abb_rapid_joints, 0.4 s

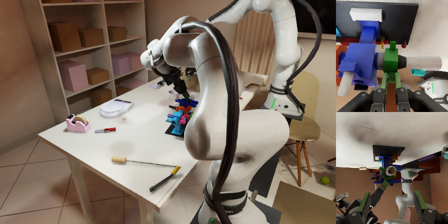R joints -6 22 11 -120 54 107 39, 473 -246 162, -32 80 -51, -92 -39 -4, 71. L joints -44 50 6 -64 -31 88 -46, 421 -39 145, -59 -10 -80, 24 -97 -6, 11. Camera -104 936 642, 49 -73 -48, -83 -55 -1
T_ROB_R: MoveAbsJ [-6.3,21.9,11.2,-120.2,54.5,106.7,39.0], vmax, fine, tool0;
T_ROB_R: g_MoveTo 70.9;
T_ROB_L: MoveAbsJ [-44.0,50.4,5.8,-64.1,-31.2,87.7,-46.0], vmax, fine, tool0;
T_ROB_L: g_MoveTo 11.3;

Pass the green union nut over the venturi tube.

T_ROB_R: g_MoveTo 70.2;
T_ROB_L: MoveAbsJ [-44.0,50.2,5.9,-64.4,-31.4,87.8,-45.7], vmax, fine, tool0;
T_ROB_L: g_MoveTo 26.7;
